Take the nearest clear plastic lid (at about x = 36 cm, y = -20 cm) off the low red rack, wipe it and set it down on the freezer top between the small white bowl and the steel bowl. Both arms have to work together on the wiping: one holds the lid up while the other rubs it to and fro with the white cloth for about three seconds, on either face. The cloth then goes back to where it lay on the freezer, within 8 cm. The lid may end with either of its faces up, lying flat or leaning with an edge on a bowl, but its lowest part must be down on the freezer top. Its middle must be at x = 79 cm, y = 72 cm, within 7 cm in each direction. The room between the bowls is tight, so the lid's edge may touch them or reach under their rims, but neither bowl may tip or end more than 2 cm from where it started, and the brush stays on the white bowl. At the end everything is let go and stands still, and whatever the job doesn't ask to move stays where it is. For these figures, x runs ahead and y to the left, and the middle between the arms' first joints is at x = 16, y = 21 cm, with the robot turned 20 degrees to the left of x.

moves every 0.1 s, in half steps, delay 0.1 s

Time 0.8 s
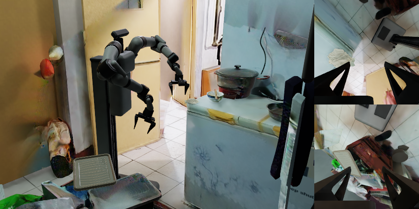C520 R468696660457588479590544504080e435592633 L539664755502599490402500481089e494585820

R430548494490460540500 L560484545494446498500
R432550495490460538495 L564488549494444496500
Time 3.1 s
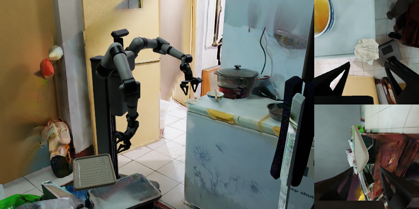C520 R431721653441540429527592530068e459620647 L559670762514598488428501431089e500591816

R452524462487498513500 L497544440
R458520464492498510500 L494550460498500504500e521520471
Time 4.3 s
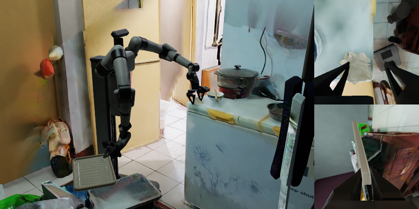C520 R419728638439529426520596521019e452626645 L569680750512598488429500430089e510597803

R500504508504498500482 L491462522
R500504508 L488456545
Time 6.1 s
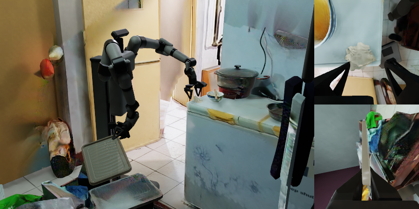C520 R435691628445533424518594527014e447588639 L565676764511599487429499430089e503589811

R501488486492502500490
R499490488494502500490
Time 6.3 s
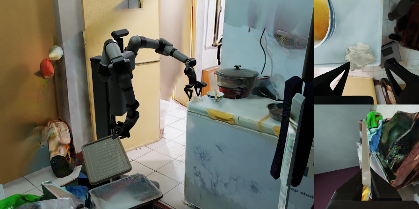C520 R435691628445533424518594527014e447587639 L565676763511599487429499430089e503589811

R499490486494504500490
R499488486492504500490
R501490488494502500490
R500492492
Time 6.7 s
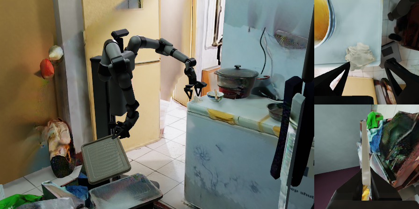C520 R434690627444532423518595526014e446587639 L565676763511599487429499430089e503589811

R502496494
hold
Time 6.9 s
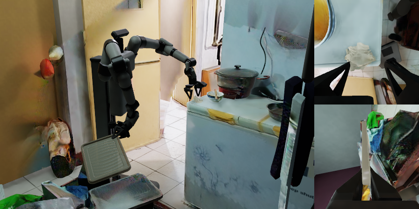C520 R434690627444531423518595525014e446587639 L565676763511599487429499430089e503589811

hold
hold
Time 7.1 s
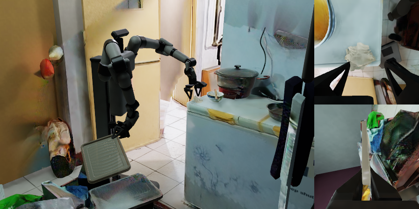C520 R434690626444531423518595525014e446587639 L565676763511599487428499430089e503589811

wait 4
L502488498
L502474496
L504466500500488498500
L508464502500478498500
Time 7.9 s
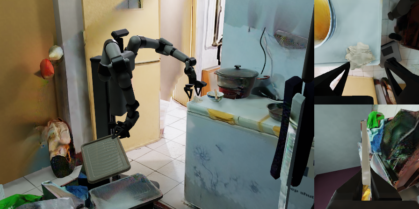C520 R434690626444531423518595525014e446587639 L564673762511599487430498429089e503588811

L511476513502466498500
L513484521502456498500
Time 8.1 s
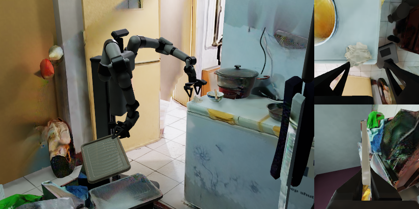C520 R434690626444531423518595525014e446587639 L564670763512599489438499422089e503587811

L511492519500458498500
L509492514500464498500
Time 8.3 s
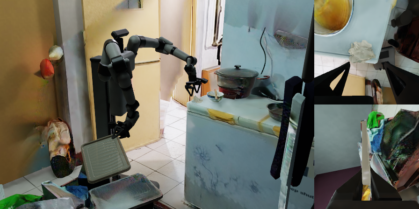C520 R434690626444531423518595525014e446587639 L564672766512599491451498413089e502584809

L520478505500472494500e497434448
L528464493500480492500e498448456
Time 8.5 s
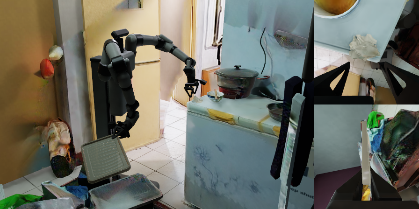C520 R434690626444531423518595525014e446587639 L563672769512599494461499408089e502579805

L523472489498492494500
L512486493
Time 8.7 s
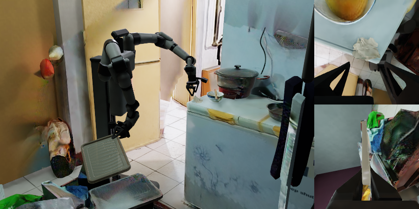C520 R434690626444531423518595525014e446587639 L565669767515599494464499407089e502576802

L506496500
L506498502
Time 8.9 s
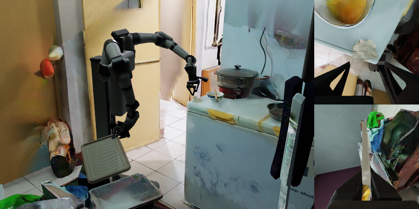C520 R434690626444531423518595525014e446587639 L565669766515599493464499407089e502575802

L506500502
L506500502
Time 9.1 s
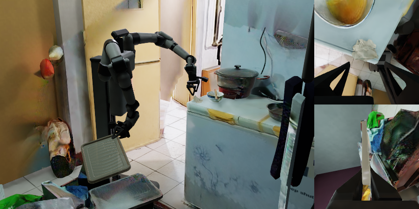C520 R434690626444531423518595525014e446587639 L566669767515599493464499407089e502575802

L504498500
hold
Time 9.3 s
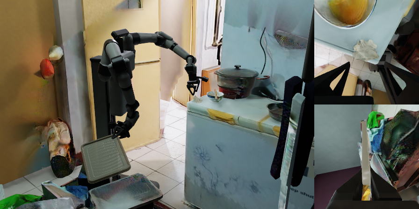C520 R434690626444531423518595525014e446587639 L566669767515599494464499407089e502575802

hold
L506510504
L510520508500498500500
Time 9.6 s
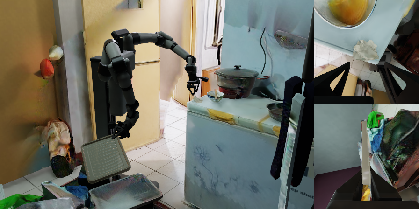C520 R434690626444531423518595525014e446587639 L567669767515599493464499407089e502575801

L506530508
L500534502e509502480
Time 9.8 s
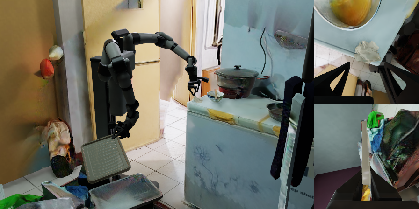C520 R434690626444531423518595525014e446587639 L567672768516599494465500406089e503576801

L498532498e507498476
L500524498
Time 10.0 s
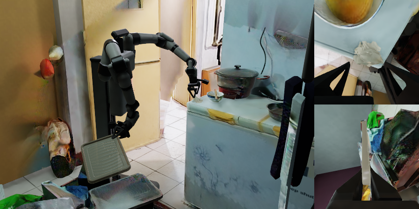C520 R434690626444531423518595525014e446587639 L567676769514599495465500406089e504577799

L504508494
L496506500
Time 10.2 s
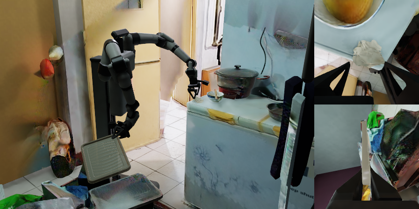C520 R434690626444531423518595525014e446587639 L568676768516598494465500406089e504577798

L494506502
L496506502
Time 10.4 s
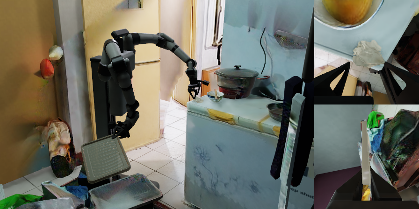C520 R434690626444531423518595525014e446587639 L568676768516599494465500406089e504577798

L496506502
L494506502
L496506502
L496504502
L496504502
L496504502
L496504500
L498504502
L498504502
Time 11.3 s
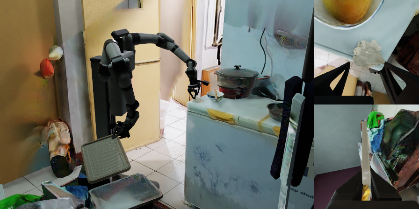C520 R434690626444531423518595525014e446587639 L568676768516599494465500406089e504577798

hold
L506490494
